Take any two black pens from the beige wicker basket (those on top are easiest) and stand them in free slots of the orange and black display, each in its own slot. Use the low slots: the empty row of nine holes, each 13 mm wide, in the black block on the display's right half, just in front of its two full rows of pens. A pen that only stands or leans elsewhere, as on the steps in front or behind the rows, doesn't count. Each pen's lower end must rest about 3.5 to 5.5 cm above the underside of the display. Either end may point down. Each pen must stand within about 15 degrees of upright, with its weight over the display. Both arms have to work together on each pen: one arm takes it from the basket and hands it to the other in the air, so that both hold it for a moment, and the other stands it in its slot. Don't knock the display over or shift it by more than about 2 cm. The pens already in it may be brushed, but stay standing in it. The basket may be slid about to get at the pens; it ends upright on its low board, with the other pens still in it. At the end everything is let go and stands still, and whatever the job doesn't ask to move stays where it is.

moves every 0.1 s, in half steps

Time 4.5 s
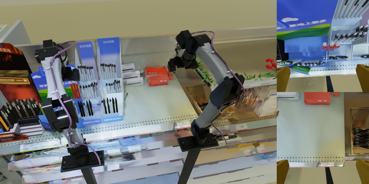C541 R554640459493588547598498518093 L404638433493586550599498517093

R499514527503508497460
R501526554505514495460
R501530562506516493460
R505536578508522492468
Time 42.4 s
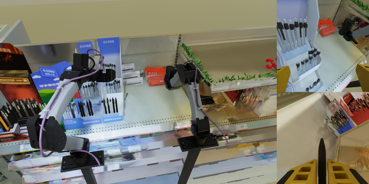C541 R588691525586503552534571439010 L458635444552543574585471457093

R451488498473462501500 L586474502533534486500
R452482500471462501500 L589476500533534486500
R447484507465456501500 L589482498532534488460
R442492510460452502500 L589486498532534490460
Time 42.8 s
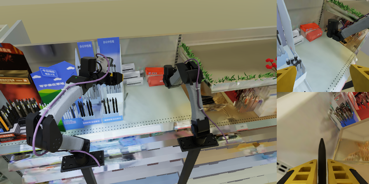C541 R581690525577511563543563436010 L471636443566534568575472441064

R436504506456448503500 L589490498532534490462
R434516502455448505500 L591496499533534492482
R432526493452448508500 L591500499534532494491
R429530486452448510500 L591500499538530495500
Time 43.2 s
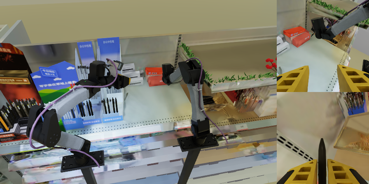C541 R573691526563525573556551435010 L485640442577527558564476427037

R430530476451450514500 L587500500538524495500
R430528466450452518500 L582504501540520496500
R431528453451454521500 L577508507540512496500
R431526445450458524500 L569512514538506495500
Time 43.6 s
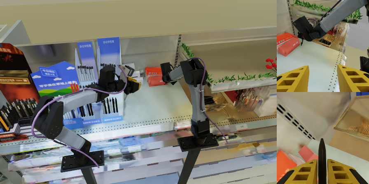C541 R564696523547546576565540436010 L498646440584521550554485417037

R432524435450460526500 L563516518536498495500
R433522425449464528500 L559518519534494494500
R435514415449466530500 L555518518533490494500
R437506409448470532500 L549520517531488493500
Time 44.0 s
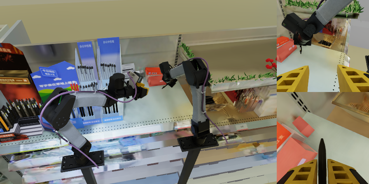C541 R557701513530568567571531436010 L509655440584518551553493415037

R440498402450474533500 L544518515527486492500
R443492399450478533500 L538518514525484490500
R454486420462484527500 L526502513521486491500
R459482417462486527500 L520502509519486490500
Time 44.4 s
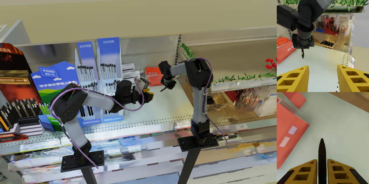C541 R551703501518583552572525436010 L515662441582515555556498417037

R461478410462488527500 L521504507518486488500
R466476415466490526500 L519508505515488489500
R464468408464492526500 L520518501513488491500
R465466402462492527500 L518514501511486488500
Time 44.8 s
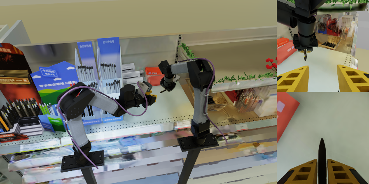C541 R547703491509592539572521434010 L519666440580512559559500419037

R468466407463494524500 L516508500511486488500
R470462399461496525500 L515514498509486488500
R472460394459496524500 L511514497507486487500
R475460395461498523500 L511514497507486487500
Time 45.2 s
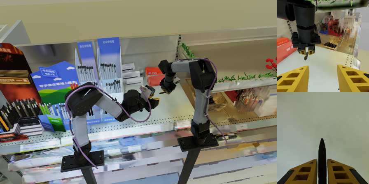C541 R545700480502597523571515432010 L523671439578510562562501422037

R477454389459500523500 L510516494506486485500
R479452387459500523500 L508516492504486485500
R481450390459502523500 L506514491504486485500
R484458409466502520500 L501504496504488485500
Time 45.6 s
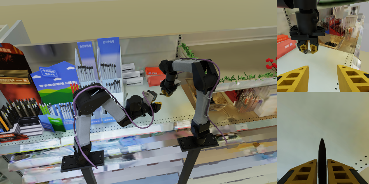C541 R543696468497600508570508429010 L525676437576508565565501424037

R486460418469502517500 L496494501503490486500
R486460424473502516500 L493488504503492488500
R486460426473502516500 L493488502502494490500
R487458431477502517500 L496492501502496490500
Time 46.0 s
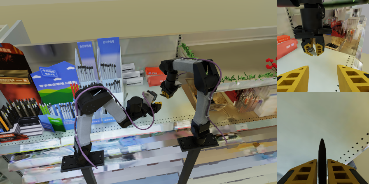C541 R542694462494600498569503427010 L525675437574506567567500426037

R489460437480502515500 L496494499502496492500
R490464442480502513500 L496494499502498492500
R489466446481500512500 L496496499501498494500
R489466448482500512500 L496498499501498494500
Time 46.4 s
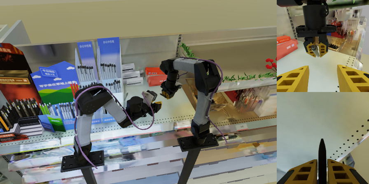C541 R542692458492599493568500427010 L525675437574505567567500426037

R489466448482500512500 L496498499501498494500
R491468448482502512500 L496498499501498494500
R491468454486502513500 L497498497501498494500
R492470461489502512500 L496498499501498494500
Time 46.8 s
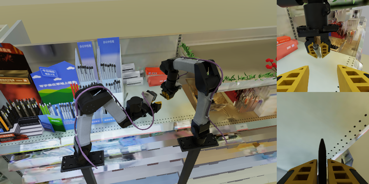C541 R542692456491599490568499427010 L525675437574505567567500426037

R493470463489500512500 L498498500501498494500
R492474465489500510500
R492474465489500510500
R492474467491500510500
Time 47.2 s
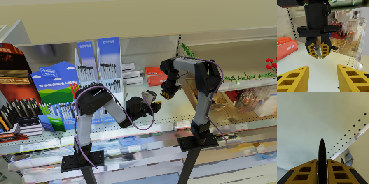C541 R542691456491599490568499426010 L525674437574504567567500426037

R492474467491500510500
R492474467491500510500
R494474467491500510500
R494474467491500510500
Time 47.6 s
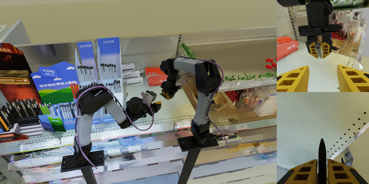C541 R541691455490599489568499426010 L525675437573503568568499427037

R495478472491500510500
R494484474492500508500
R494486476492500506500
R496486476492500506500
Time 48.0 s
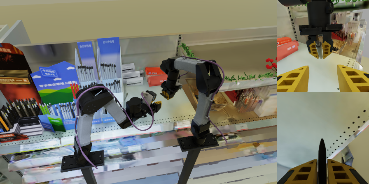C541 R541690454489599489568499426010 L525674437573502568568498427037

R496486476492500506500
R496486476492500506500
R495486478492500506500
R495486478492500506500
R497488481492500506500
R498488485495500505500
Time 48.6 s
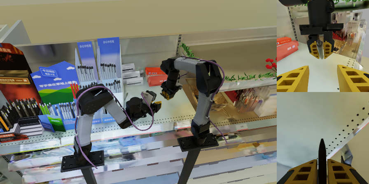C541 R541690453488599487568499426010 L525674437573502568568498427037

R497488487495500505500
R497488487
R497490487
R497490487
R497490489
R500496494500500502500 L512498518495500505500
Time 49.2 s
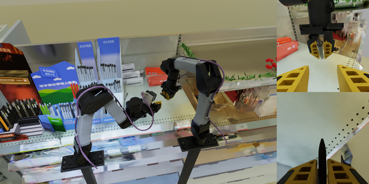C541 R541689453488598487568498426010 L525674437573502568568498427037

R502500499 L522494535492500508500
R502502500 L527492540489500510500
L532488543489500512492
L527498538486500515492
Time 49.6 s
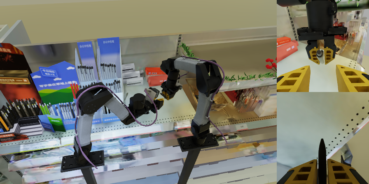C541 R541689453488598487568498426010 L529673441573506568569498427031

L525502533485502517495
L516506525488502514500
L513506522488502514500
L513502522487502511500
